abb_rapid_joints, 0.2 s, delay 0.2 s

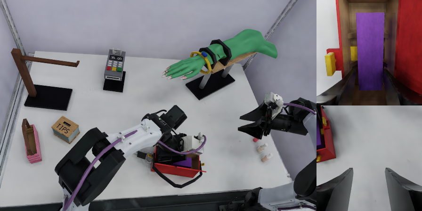R joints -28 83 68 -77 -69 -91, 275 -286 202, 43 83 -35, 89 -46 -1, 50. L joints -51 101 70 -33 30 43, 199 -33 74, -14 -59 -79, -98 21 2, 44. Camera -118 200 859, 56 -21 -80, -11 -98 18
T_ROB_R: MoveAbsJ [-28.1,82.6,67.6,-77.2,-69.4,-91.0], vmax, fine, tool0;
T_ROB_R: g_MoveTo 49.8;
T_ROB_L: MoveAbsJ [-50.8,101.2,70.1,-32.8,30.1,42.6], vmax, fine, tool0;
T_ROB_L: g_MoveTo 43.5;

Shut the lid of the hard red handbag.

T_ROB_L: MoveAbsJ [-49.9,92.8,74.9,-40.6,28.8,38.4], vmax, fine, tool0;
T_ROB_L: g_MoveTo 44.3;
